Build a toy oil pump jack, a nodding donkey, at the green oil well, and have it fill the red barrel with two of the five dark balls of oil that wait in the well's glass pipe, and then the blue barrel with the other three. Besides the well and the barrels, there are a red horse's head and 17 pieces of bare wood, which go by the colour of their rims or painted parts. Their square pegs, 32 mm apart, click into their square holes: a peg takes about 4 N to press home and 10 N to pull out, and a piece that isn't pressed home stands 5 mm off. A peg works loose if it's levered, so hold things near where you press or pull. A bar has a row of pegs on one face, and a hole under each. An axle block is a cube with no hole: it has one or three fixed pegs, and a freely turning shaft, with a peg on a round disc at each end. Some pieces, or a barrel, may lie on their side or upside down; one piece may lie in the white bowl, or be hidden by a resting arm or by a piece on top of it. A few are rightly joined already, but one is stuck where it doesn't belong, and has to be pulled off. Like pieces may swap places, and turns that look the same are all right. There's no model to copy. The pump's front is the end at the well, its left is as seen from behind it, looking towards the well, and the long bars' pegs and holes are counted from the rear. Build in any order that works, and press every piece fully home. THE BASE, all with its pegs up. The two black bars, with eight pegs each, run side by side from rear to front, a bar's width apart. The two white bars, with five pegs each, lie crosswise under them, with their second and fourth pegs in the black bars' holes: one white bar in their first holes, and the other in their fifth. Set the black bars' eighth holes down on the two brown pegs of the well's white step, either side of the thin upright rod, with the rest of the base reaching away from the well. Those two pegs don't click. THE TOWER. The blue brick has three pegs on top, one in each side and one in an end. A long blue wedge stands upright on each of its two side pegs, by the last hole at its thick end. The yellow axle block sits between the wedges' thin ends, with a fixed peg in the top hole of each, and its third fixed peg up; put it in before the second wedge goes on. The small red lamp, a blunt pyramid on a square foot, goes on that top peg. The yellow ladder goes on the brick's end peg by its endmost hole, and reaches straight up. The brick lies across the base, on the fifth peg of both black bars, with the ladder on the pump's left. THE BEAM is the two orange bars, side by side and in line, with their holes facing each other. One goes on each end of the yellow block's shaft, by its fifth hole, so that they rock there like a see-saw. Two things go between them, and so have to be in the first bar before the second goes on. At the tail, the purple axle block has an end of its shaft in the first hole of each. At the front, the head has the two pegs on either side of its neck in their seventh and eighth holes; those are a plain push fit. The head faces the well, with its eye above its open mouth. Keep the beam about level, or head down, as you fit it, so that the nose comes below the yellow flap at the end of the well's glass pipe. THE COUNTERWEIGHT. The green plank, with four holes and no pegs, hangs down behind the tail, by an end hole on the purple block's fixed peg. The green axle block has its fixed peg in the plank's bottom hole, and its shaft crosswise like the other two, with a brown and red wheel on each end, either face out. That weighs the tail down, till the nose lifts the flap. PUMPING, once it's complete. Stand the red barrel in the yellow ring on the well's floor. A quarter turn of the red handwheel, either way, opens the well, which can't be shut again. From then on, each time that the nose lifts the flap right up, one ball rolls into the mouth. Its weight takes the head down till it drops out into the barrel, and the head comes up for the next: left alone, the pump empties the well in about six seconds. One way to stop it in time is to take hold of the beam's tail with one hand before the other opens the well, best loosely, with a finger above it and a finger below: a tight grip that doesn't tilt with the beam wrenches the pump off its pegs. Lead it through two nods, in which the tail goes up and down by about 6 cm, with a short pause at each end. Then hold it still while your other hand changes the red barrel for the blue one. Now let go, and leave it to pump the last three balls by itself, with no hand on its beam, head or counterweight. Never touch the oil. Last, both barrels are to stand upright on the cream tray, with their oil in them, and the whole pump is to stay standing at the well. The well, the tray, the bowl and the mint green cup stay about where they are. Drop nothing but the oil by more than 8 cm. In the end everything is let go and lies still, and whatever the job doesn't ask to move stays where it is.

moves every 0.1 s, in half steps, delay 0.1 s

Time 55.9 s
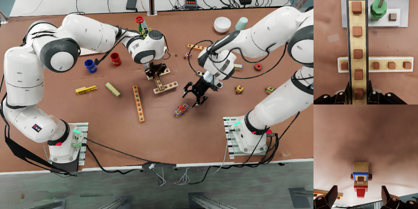C567 R543741354446570453565499424080e612590342 L495745402500600500593500538032e409615351

L500516500
L500516500
L500518500
L500518502
L500516500
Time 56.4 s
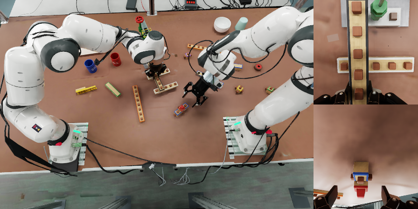C567 R543741354446570453565499424080e612590342 L495746402500600500593500538032e409615351

L500514500
L500512500
L500510502
L500510502
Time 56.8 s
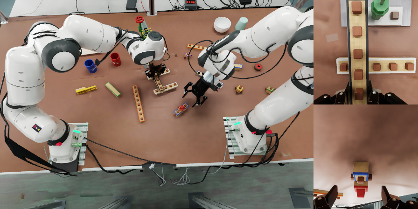C567 R543741354446570453565499424080e612590342 L495747402500600500593500538032e410616352

L500510502
L500512500
L502512500
L500512500
L500510500
